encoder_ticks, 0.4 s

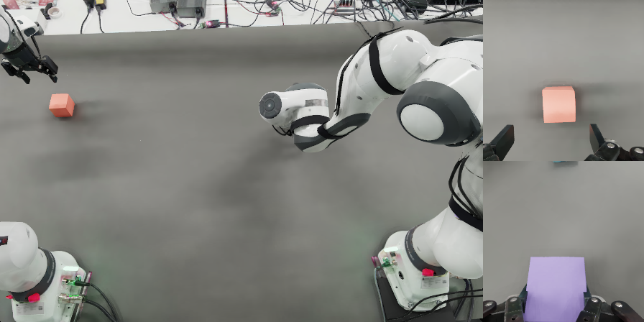R joints 39 28 -1 -124 -56 136 138, 476 -271 35, 36 -45 -82, -78 -63 0, 55. L joints 8 21 1 -111 -2 132 10, 615 612 158, 2 0 -100, 0 -100 0, 84. Camera -161 -17 1033, 45 -2 -89, -6 -100 0
2493,2371,2038,634,1415,3601,3618,55,2134,2289,2064,787,2030,3552,2159,84

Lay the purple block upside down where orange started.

2459,2289,2054,593,1468,3605,3546,14,2135,2285,2062,780,2028,3554,2162,84
